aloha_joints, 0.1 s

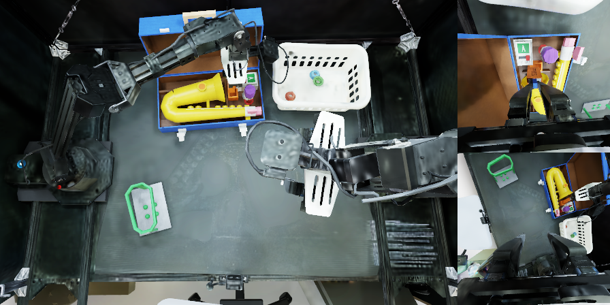R joints 15 -9 -12 -16 90 24, -45 -104 359, 19 38 -91, 97 -20 12, 50. L joints 29 42 -42 0 91 23, 259 3 116, 0 2 -100, -100 -8 0, 8. Camera -136 -5 860, 22 2 -98, -1 -100 -2
[0.498, 0.728, -0.726, 0.006, 1.581, 0.397, 0.14, 0.267, -0.154, -0.205, -0.283, 1.577, 0.413, 0.83]

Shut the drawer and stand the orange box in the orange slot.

[0.478, 0.715, -0.680, 0.026, 1.541, 0.389, 0.00, 0.267, -0.154, -0.205, -0.283, 1.577, 0.413, 0.84]
